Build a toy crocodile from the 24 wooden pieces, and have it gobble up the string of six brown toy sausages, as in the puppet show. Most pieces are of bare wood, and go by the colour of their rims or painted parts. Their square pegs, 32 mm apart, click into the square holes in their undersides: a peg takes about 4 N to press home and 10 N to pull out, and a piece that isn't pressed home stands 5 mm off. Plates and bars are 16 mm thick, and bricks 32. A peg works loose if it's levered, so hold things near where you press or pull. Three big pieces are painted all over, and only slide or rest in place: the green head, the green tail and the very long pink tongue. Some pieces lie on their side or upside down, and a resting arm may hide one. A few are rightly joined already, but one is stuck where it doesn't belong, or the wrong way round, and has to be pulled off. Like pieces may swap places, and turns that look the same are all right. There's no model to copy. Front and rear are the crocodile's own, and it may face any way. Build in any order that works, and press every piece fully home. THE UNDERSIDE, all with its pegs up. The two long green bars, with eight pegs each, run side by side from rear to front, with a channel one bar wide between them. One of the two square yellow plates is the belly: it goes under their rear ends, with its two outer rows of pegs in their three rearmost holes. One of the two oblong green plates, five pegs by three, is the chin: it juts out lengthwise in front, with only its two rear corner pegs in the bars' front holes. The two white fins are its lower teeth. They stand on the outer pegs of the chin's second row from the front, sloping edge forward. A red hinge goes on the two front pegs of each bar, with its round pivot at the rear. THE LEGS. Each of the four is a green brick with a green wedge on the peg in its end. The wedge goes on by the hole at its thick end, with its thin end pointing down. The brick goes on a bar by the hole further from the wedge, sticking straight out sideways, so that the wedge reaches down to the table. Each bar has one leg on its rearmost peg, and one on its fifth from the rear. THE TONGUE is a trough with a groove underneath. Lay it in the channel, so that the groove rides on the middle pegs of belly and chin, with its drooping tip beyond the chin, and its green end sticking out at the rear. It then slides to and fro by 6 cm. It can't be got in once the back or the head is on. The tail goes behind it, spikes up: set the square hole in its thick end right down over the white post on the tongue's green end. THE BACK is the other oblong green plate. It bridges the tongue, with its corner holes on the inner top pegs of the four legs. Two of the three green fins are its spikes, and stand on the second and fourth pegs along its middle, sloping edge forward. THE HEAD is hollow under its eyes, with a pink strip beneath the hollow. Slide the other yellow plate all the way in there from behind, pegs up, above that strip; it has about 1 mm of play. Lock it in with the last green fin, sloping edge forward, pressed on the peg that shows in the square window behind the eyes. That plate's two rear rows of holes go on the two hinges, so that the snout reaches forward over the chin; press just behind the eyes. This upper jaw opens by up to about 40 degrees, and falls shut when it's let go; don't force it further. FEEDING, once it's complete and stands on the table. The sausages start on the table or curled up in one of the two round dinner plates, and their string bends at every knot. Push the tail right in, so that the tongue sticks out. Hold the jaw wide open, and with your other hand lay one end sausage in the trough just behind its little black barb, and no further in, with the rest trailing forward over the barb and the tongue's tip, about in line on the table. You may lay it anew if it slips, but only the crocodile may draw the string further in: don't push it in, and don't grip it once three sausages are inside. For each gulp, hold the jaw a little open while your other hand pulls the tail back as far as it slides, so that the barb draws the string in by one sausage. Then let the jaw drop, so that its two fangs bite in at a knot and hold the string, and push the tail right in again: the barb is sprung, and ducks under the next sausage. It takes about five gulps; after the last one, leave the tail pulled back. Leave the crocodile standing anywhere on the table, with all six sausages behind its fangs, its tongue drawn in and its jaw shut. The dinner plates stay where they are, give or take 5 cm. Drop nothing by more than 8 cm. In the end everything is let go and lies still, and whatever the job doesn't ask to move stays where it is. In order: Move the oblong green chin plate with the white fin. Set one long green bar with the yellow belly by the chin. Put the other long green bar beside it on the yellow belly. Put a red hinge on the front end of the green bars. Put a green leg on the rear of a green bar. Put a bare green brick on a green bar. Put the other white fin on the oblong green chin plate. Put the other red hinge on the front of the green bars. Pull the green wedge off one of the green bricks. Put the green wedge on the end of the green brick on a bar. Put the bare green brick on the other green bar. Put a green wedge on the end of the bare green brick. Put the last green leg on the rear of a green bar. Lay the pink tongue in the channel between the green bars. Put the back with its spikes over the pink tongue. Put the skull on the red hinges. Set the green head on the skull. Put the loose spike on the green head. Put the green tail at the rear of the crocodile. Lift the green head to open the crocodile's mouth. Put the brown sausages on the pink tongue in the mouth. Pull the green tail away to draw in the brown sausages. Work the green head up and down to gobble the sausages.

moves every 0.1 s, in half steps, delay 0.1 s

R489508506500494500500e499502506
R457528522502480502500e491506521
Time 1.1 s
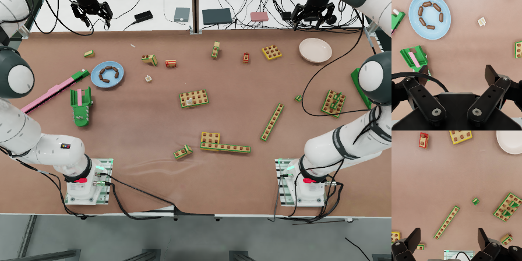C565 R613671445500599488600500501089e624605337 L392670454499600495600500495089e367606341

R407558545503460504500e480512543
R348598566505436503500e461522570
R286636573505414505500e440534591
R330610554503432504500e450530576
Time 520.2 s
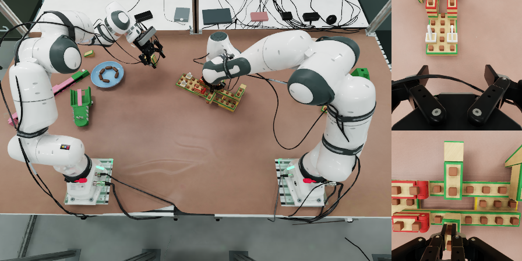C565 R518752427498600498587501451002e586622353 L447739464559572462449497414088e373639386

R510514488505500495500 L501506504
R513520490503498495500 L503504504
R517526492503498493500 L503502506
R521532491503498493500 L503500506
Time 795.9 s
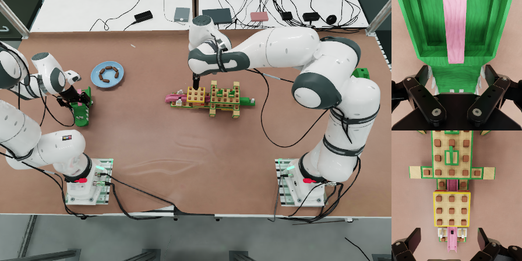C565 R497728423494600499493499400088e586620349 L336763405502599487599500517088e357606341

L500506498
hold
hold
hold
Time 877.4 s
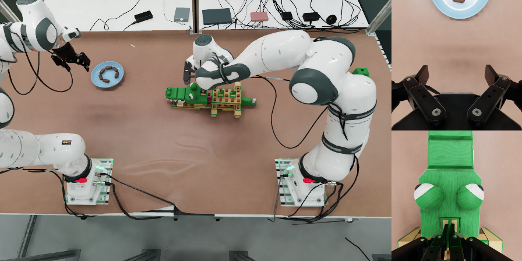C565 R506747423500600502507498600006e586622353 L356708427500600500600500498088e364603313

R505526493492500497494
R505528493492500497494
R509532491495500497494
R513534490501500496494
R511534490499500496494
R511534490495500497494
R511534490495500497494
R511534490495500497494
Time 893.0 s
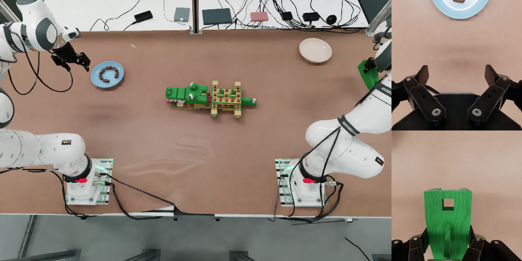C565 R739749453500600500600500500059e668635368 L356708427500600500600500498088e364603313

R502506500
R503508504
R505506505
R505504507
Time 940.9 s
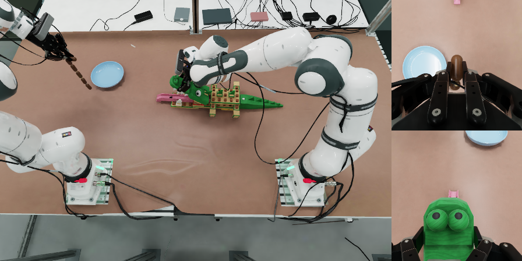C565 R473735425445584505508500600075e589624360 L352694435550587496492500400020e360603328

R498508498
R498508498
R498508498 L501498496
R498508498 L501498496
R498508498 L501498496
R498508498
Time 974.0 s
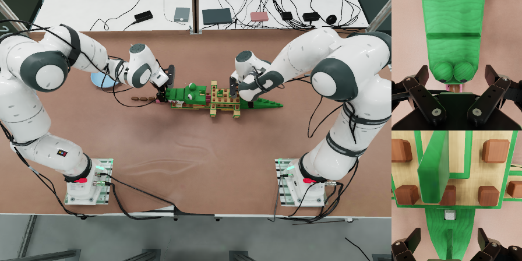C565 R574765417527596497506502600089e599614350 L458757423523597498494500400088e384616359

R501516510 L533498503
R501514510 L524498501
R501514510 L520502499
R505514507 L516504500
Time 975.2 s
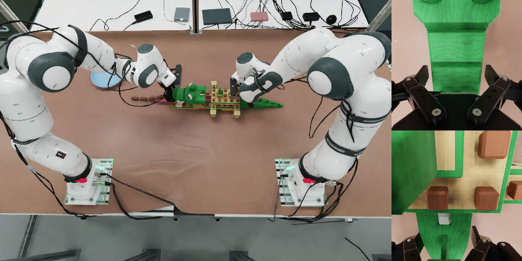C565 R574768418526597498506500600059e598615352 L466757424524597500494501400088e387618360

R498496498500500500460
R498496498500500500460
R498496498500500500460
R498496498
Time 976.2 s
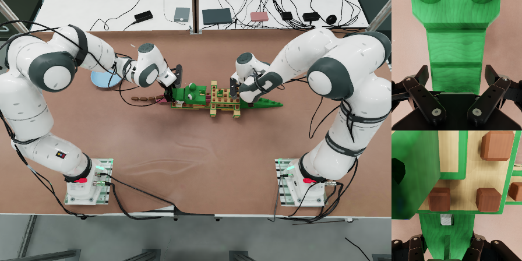C565 R574768418526596498506500600059e598615352 L466757424524597498494500400088e387619360

R500496500 L500500500500500500460
R500496500 L500500500500500500460
R500496500 L500500500500500500460
R500496500 L500500500500500500460
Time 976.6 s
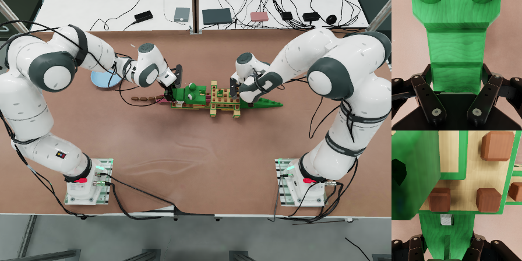C565 R574768418526597498506500600059e598615352 L466757424524597498494500400076e387619360

R500496500 L500500500500500500460
R500496500
R502496500
R502496500
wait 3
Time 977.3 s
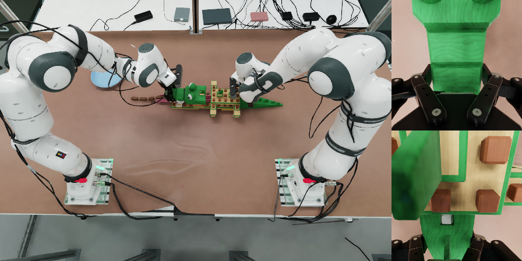C565 R574767418526597498506500600059e599615352 L466757424524597498494500400076e387619360

hold
hold
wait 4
R500490500 L500488500501500508490
R500480500 L502476500501500518490
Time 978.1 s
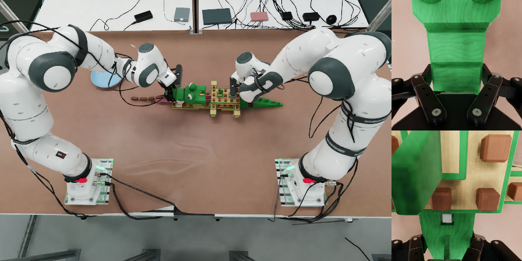C565 R574767418526596498506500600059e599615351 L466757424523597498494500400076e388619360

R500480500 L504464499501500524490
R500484500 L506454499502500528490
R498490500 L510446499504500528490
L512442498504500526490
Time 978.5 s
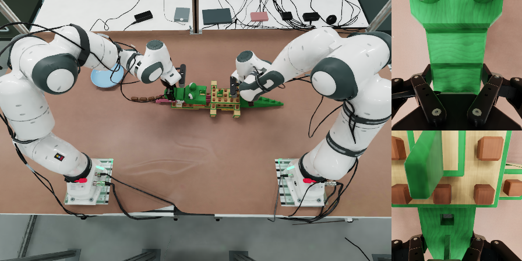C565 R574764418526596498506500600059e600614350 L466754424508600498494499400076e390619359

R520504497 L512450498503500518490
R538510497 L510462499503500508490
R560508497 L510472499
R575506499 L508478499
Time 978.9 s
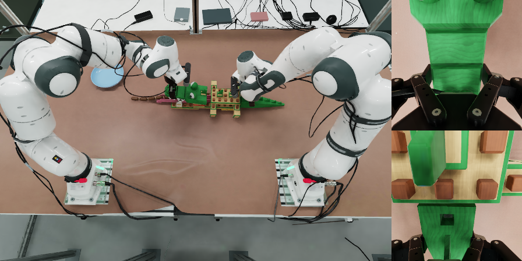C565 R577765417527596497507501600059e601613350 L467751424500600499494499400076e392619357

R563504501 L508480499
R557502500 L508480499
R549500501501494504490 L508480499
R539500503503494504490 L508480499
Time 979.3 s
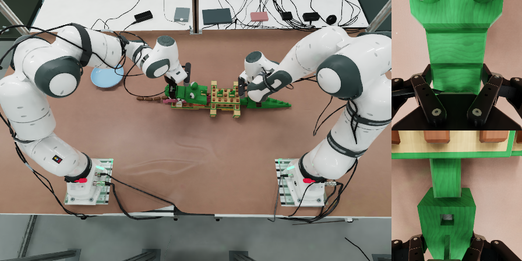C565 R586765417527596497508501600059e604612350 L467750424500600499494499400076e392619357

R537500503503494504490 L506484499
R533500503 L504490497
R525500505 L502498498
R523500505 L499504496
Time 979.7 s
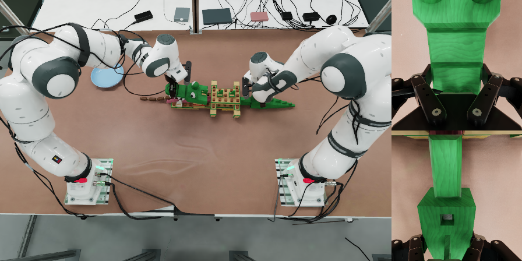C565 R590765416527596498508500600059e606611349 L468747424501600501494501400076e392618356

R527500504 L497506496
R525500505 L495506497
R525500505 L495506497
R519500505 L495506497
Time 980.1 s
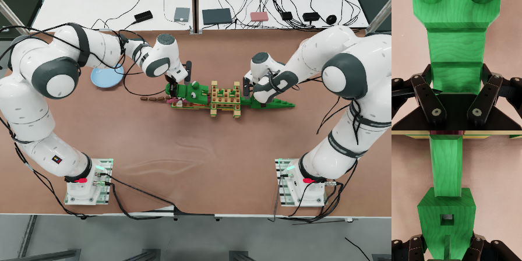C565 R590765416526597498507500600059e606611349 L468747424501600501494501400076e392618356

R513500506 L495506497
R507500507 L495506497
R507500505 L496504499
R507500507 L498504498
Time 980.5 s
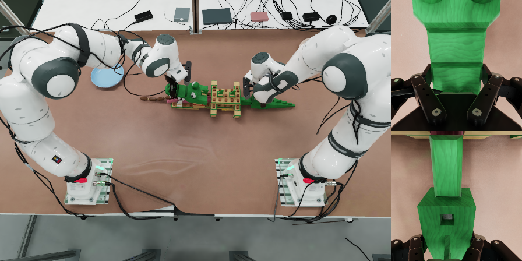C565 R590765416526597498507500600059e606611349 L468748424501600500495500400076e392618356

R507500507
R507500507
R507500507
R507500507
R507500507
R507500505
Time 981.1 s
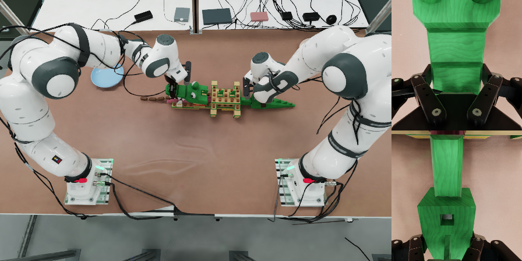C565 R590765416526597498506500600059e607611349 L468748424501600500495500400076e392618356

R507500505
R507500503
R507500503
R506500501
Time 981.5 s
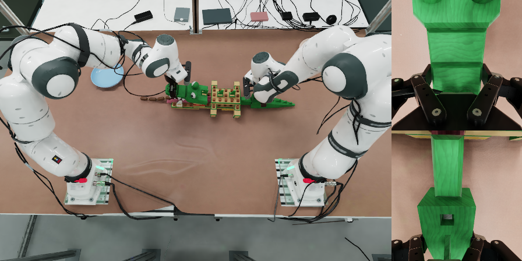C565 R590765417526597499505500600059e607611349 L468748424501600500495500400076e392618356

R506500501
R506500501 L496512499499502492490
R506500501 L492524499498502484490
R506500501 L492534499497502476490
R506500501 L492538499498500474490
R506500501 L496526499499500482514
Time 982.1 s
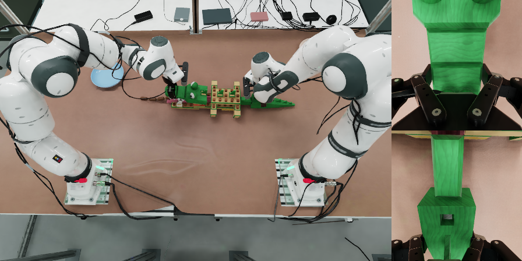C565 R590765417526597499505500600059e607611349 L467752424512599499494499400076e391618357

R506500501 L498514498501500490513
R506500501 L500506498500500498513
R506500501 L502502500500502500509
R506500501 L508498499
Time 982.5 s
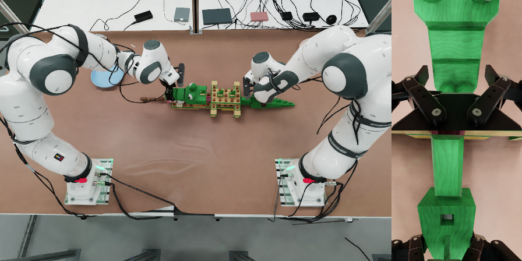C565 R590765417526597499505500600059e607611349 L465754424515599499495499400088e389618358

R506500501 L510496499
R506500501 L510496499
R506500501 L508498501
R506500501 L505498503
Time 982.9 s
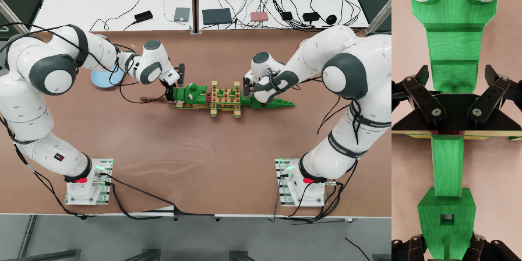C565 R590765417526597499505500600059e607611349 L466754423515599498494499400088e389618358

R506500501 L503498506
R506500501 L501498506
R506500501 L501498506
R506500501
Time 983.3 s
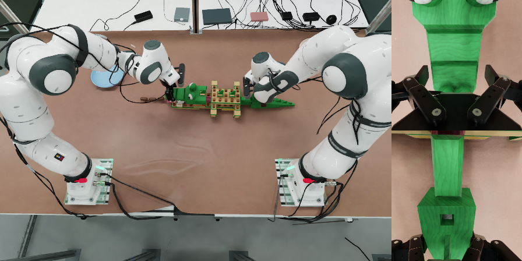C565 R590765417526597499505500600059e607611349 L466754423516599499494500400088e389618358

R482500503 L500508502499500494500
R458500504 L498516500499500490500
R434500505 L498522498498500486500
R410502505 L495530495498498484500
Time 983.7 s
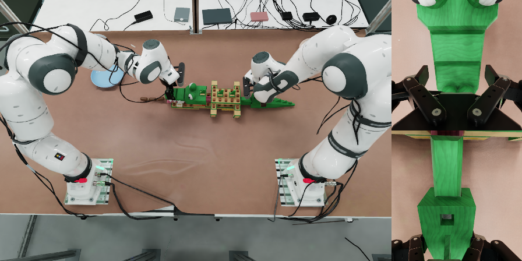C565 R589765417526597499505500600059e606611349 L467754425519598499493501400088e388618358

R398504504 L497532492496498486500
R391508503 L499532490496498486500
R399514502498508500490 L503526490497498490500
R411520501498508500490 L503520492497496494500
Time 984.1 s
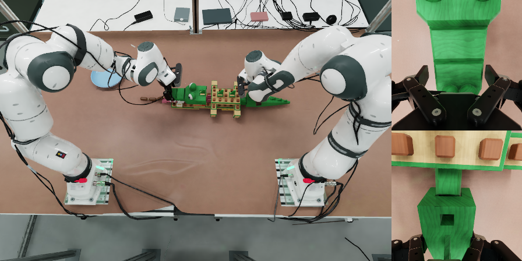C565 R580763418526597500502499600060e604612349 L466756425524597499493501400088e387618360

R425522499498508500490 L503516492
R433522497498508500490 L505512491
R439520497498508500490 L505506491498496500460
R441520496498508502490 L505502491496496503460
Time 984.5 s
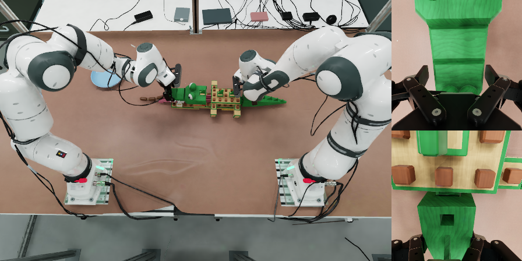C565 R577763419527596500502500600060e602613349 L466757425525597499493501400087e387618361

R453520497498508502490 L505502491498498502460
R463520495498508502490 L503502492498496502460
R465520495498508502490 L505490493498496512460
R465520495498508502490 L505478493499496520460
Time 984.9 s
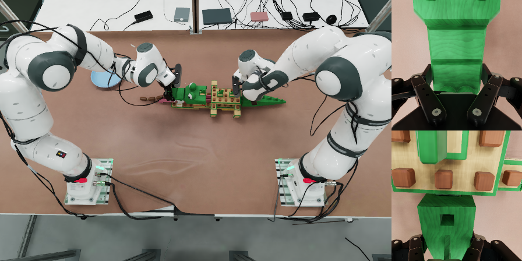C565 R577763419527596499502500600060e602613349 L466757425524597499493500400075e387618360

R465520495498508502490 L507466493500498528490
R465520495498508502490 L509456493501498532490
R465520495500506502490 L511448494503498532490
R469518496 L513444494503498534490
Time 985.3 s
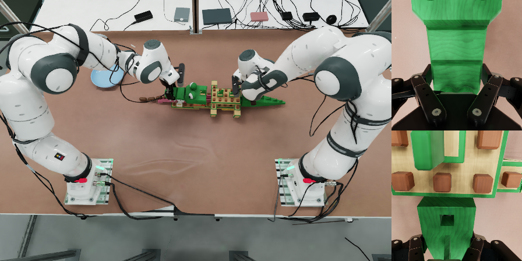C565 R576764418527596498505501600060e601613350 L466753424512599498494499400075e390618358

R499514496 L513456494503498524490
R534506497 L511470494502498516490
R563500499 L509482495503498508490
R585492498 L507488495503498506490
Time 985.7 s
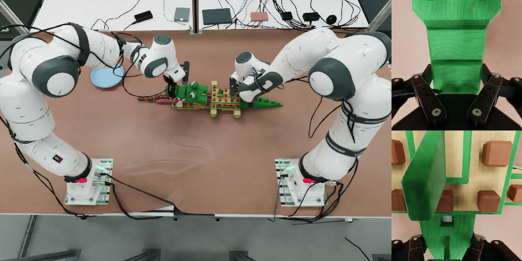C565 R574767418527596498506500600060e599615351 L467749424503600498494498400075e391618357

R580490495 L507490495503498506490
R588488492 L506490497503498506490
R588484492 L506490497
R583482490 L504492499
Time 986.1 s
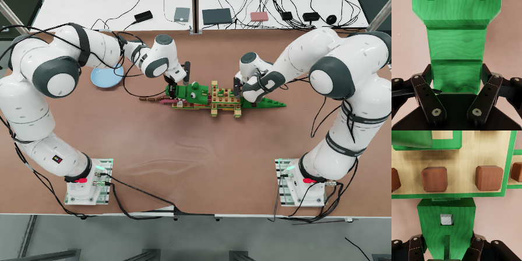C565 R580768418526596498509500600060e600614352 L467749424502600499495499400075e392618356

R583482490500494500490 L502494500
R579482489500492500490
R571482490500492500490
R565482489500492500490
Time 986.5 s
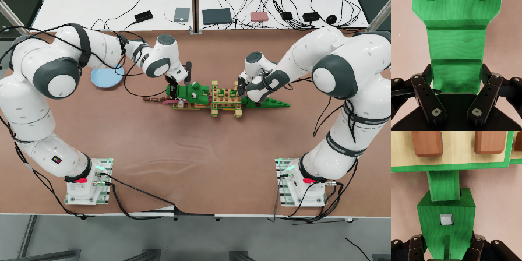C565 R585768418526596497510501600060e602614351 L468748423501600499495499400075e393618356

R563482489500492500490
R557482490500492500490
R553482488500492500490
R543482490502490500490
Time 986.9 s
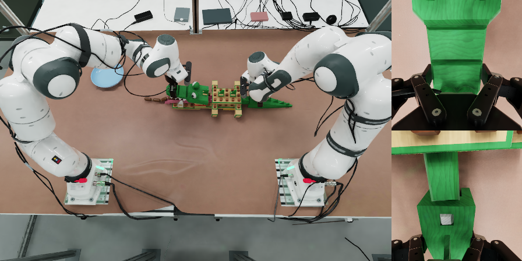C565 R587768418526596497510501600060e603613351 L468748423501600499495499400075e393618356

R535482491502490500490
R529482490502492500490
R527482490500492500490
R527482490500492500490
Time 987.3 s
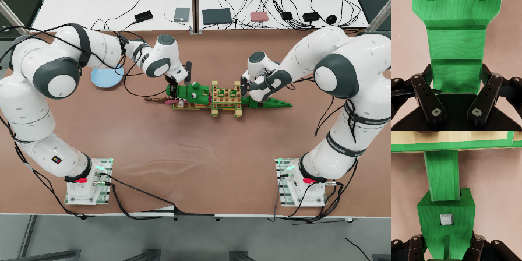C565 R587768418526596497509501600060e603613351 L468748423501600499495500400075e393618356

R527482490500492500490
R527482490500492500490
R527482490500492500490
R527482490500492500490
R523482491
R515484494
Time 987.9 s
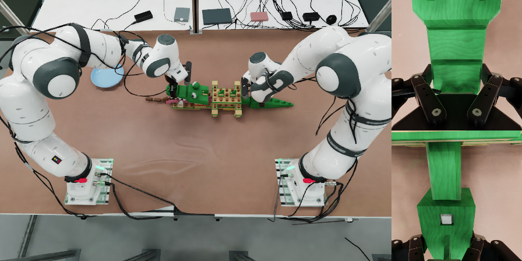C565 R590767418527596498506501600060e605612350 L468748424501600500495500400075e393618356

R507490495
R501496496 L496502501
L496502501
R498504500 L496502501
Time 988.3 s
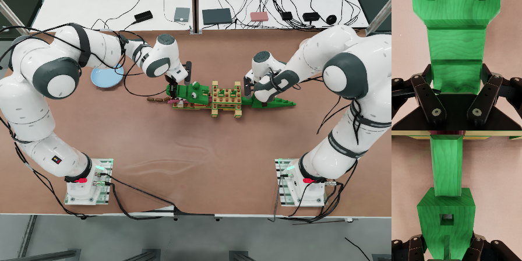C565 R591765417526597498506501600060e607611349 L468748424501600500495500400075e392618356

R496504501 L496502501
R496504501 L496502501
R496504501 L496502501
R496504501 L496502501
R496504501 L496502501
R496504501 L496502501
R496504501 L496502501
R496504501 L496502501
R496504501 L496502501
R496504503 L496502501
R496504503
R498504502
R498504502
R501504504
R501502504
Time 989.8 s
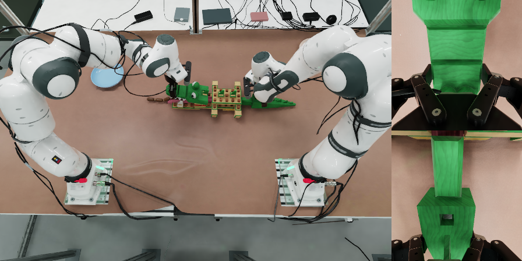C565 R591765417526596498505501600060e607611349 L468748424501600500494500400075e392618356

hold
hold
hold
R498498502
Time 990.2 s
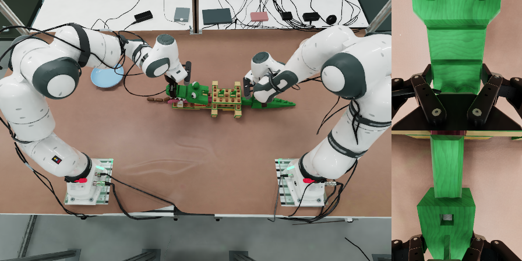C565 R591766417527596498505501600060e606611349 L468748424501600500494500400075e392618356

R498496502
R498496502 L498514500499500492490
L496526501499500482490
L494534501499500476490
L496534499498498474490
L498526498497498478490
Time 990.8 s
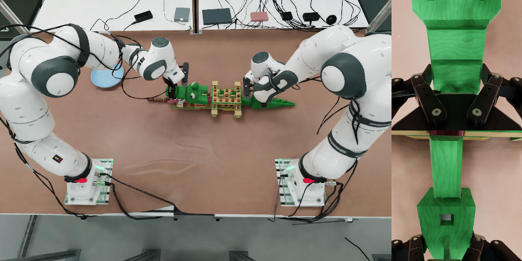C565 R591766417527596498505501600060e606612349 L467752424510600500494501400075e391618357

L500516498498498484490
L504508499497500490514
L506504499497500494513
R503500495 L506502499497500496513
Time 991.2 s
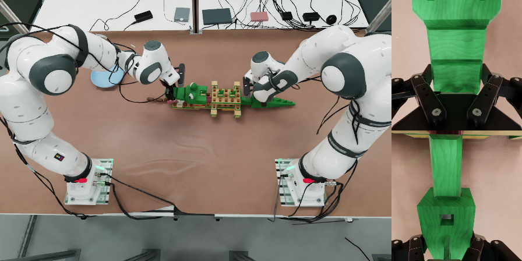C565 R590765418526596498505500600060e606612349 L466754424515599500494501400079e389618358

R503500495 L508502499497500496509
R503500495 L513502494
R503500495 L519500491
R503500495 L519500491
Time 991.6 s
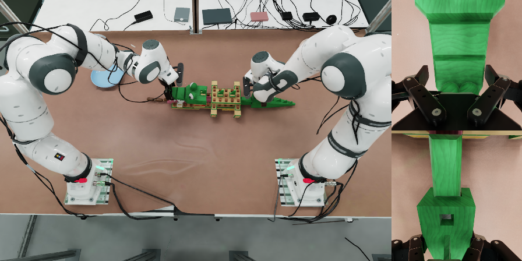C565 R590765418526596498505500600060e606612349 L465754425516599499494500400088e389618358

R503500495 L515500494
R503500495 L512502496
R503500495 L508502501
R503500495 L503502504
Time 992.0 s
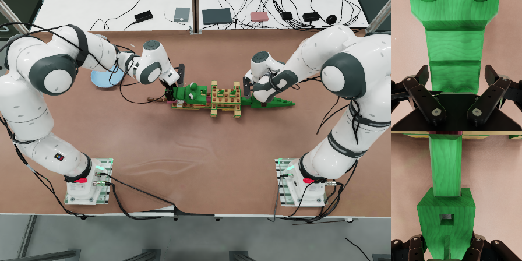C565 R590765418526596498505500600060e606612349 L467754423516599499494500400088e389618358

R503500495 L501502504
R503500495 L501502504
R503500495 L503508504499498496500
R504500497 L505514503499498492500
R504500497 L502514502499500494500
